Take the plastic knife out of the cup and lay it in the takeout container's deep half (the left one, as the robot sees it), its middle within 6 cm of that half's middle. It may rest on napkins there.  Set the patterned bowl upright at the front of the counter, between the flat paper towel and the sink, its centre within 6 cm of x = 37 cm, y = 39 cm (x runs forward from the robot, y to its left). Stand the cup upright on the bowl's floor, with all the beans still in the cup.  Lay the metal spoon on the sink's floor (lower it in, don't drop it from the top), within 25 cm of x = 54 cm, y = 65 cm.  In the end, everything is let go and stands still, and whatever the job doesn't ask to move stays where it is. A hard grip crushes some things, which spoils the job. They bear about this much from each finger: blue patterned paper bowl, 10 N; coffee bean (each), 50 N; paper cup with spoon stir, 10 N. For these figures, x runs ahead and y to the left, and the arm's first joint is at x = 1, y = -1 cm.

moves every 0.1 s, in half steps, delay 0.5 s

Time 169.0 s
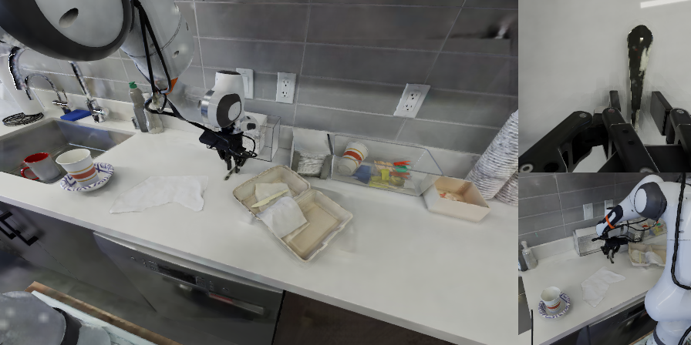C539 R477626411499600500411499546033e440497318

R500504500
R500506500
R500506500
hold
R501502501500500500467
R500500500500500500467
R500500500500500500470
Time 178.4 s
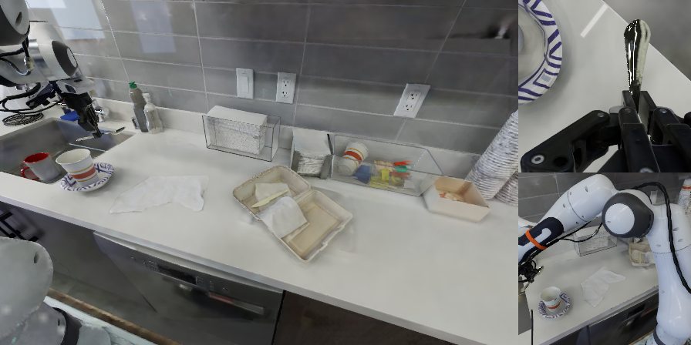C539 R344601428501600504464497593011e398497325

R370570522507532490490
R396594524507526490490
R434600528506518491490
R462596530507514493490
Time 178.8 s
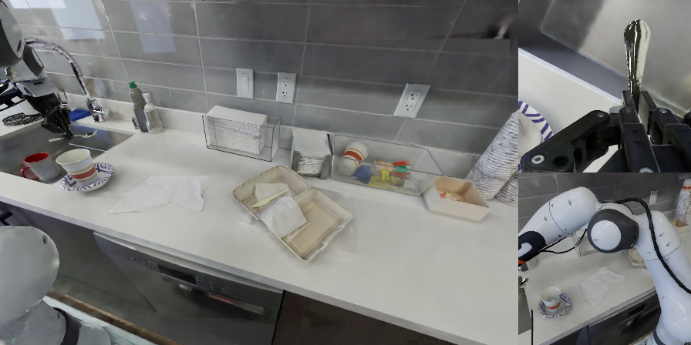C539 R315603425502600503483497598011e384507330

R485566533507510493490
R495540534508508494490
R498520531508508494490
R496512527508506494490
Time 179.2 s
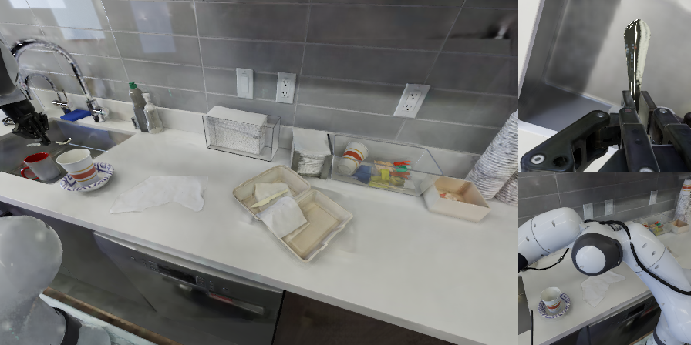C539 R296611422504600502494498600011e373518333

R498514523508506494490
R499518518507506493490
R499520516507506493490
R500520514507506493490
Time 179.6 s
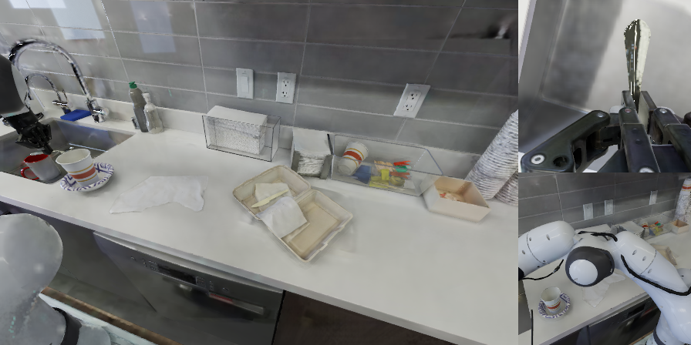C539 R295618424504600502496499600011e370524335

R500520514507506493490
R500520514507506493490
R502520516507506493490
R502520516507506493490
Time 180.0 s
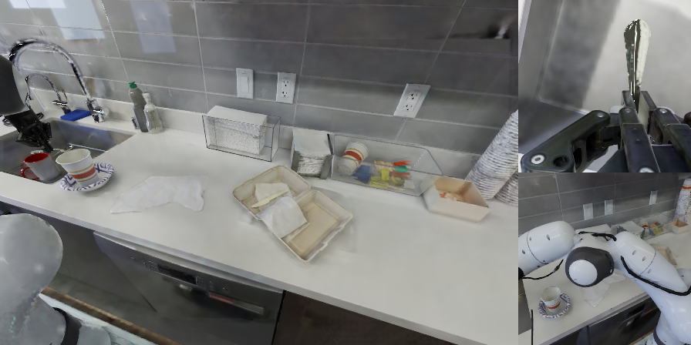C539 R294617424504600502496498600011e370525335

R499518516507504493490
R497514511504502496490
R496508507
R499502507
R502498507
R503498506
hold
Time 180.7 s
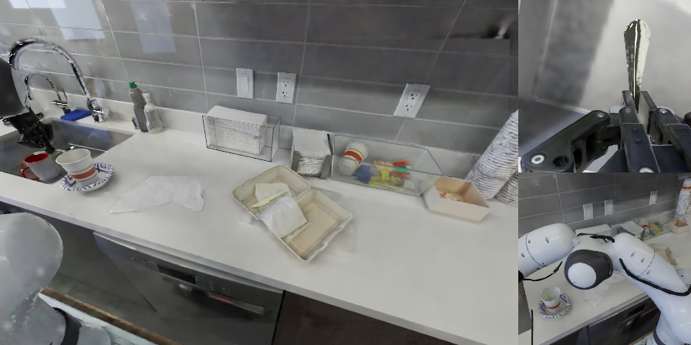C539 R295619426507600505498496600011e369526335

hold
hold
R503520500
R503540500
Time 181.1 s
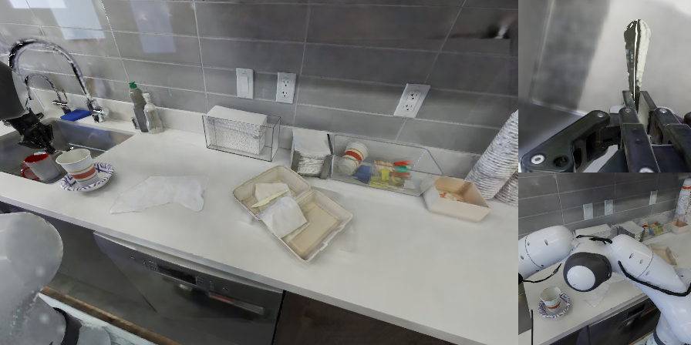C539 R294620426506600505498495600011e368527335

R501576501
R499604501
R496626504
R494636506
R493636507
R490632510
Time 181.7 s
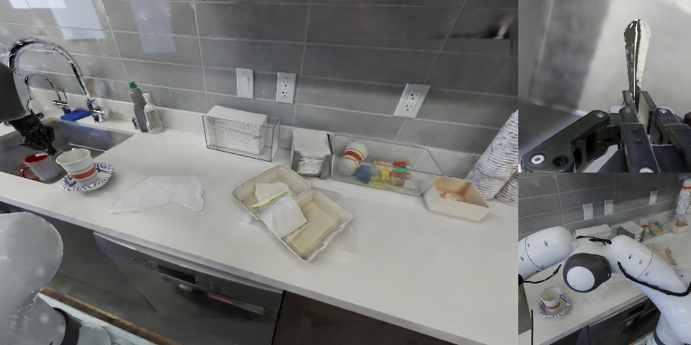C539 R295623426508600504498496600011e368530336

R489616511
R489602514
R489582514
R489566514506500503490
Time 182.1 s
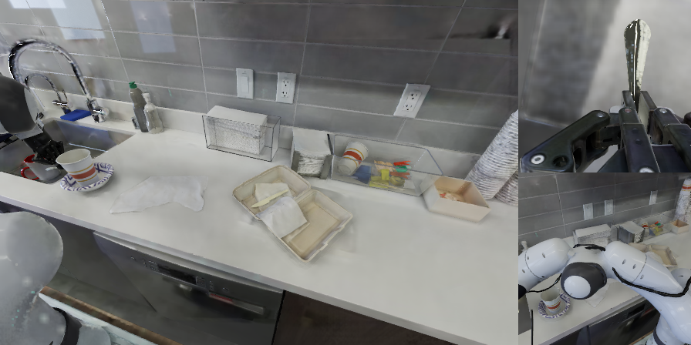C539 R296643425509600503498497600011e366538337

R489552514
R489544514
R492534509
R494534503
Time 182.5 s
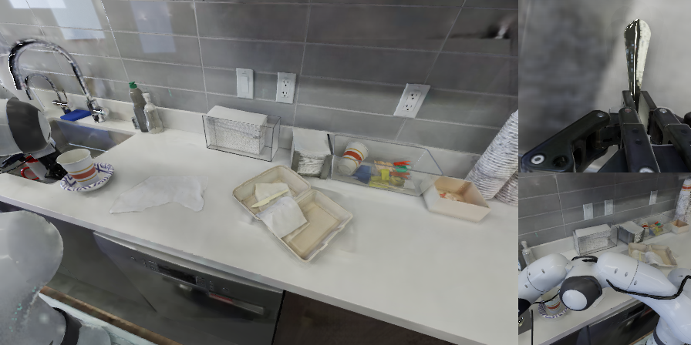C539 R296661424509600503498497600011e364549338

R497532497
R500530494
R497526492
R496522490
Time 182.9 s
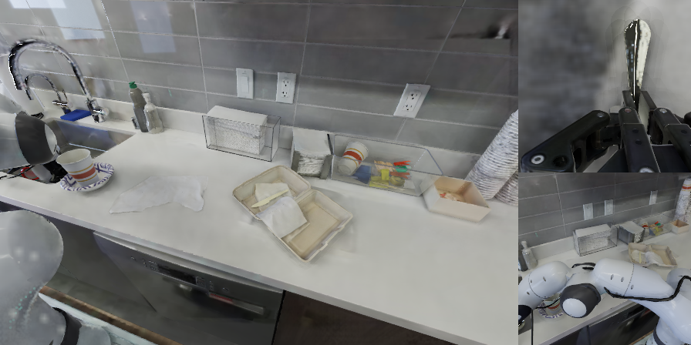C539 R295665427508600505498495600011e364556338

R494520489
R493516490
R490512490
R490508490
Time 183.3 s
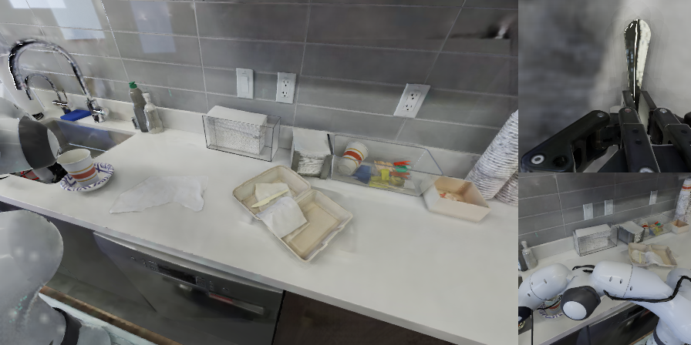C539 R295666428508600506499495600011e363558338

R490508490
R490508490
R490508490
R490508490
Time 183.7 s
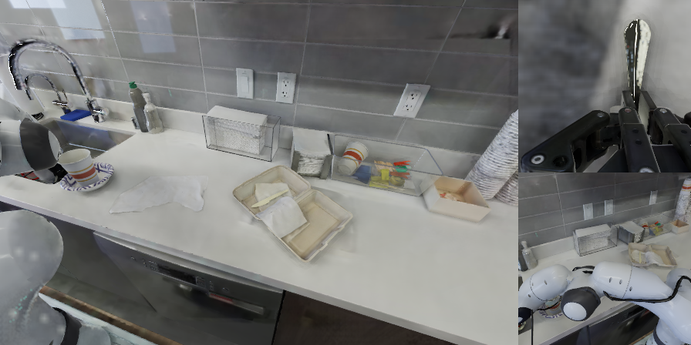C539 R296668427508600505500495600011e363559338

R490508490
R490508490
R490508490
R491508489
R491508489499496501525
R491508489499496501525
R491508489499496501524
R491508489499496501515
R491508489499496501506
R491508489
R491508489
